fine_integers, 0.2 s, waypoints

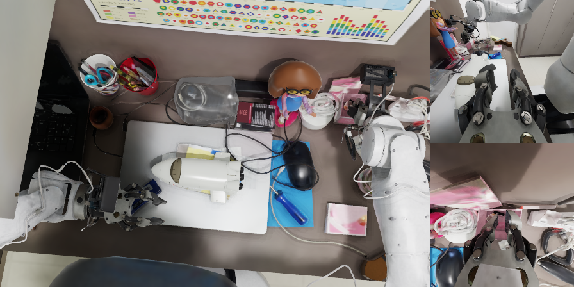R 573 -390 54, 67 -1 -75, -2 -100 0, 14. L 262 63 134, -3 -100 0, -100 3 0, 29. Camera 203 -59 1029, 23 2 -97, 9 -100 0
57336,-38962,5424,29268,-219,11152,1421,26158,6259,13400,11883,-12266,11833,2877

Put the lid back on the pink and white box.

57376,-39039,5698,29241,-246,11198,1458,26170,6269,13400,11881,-12275,11840,3054
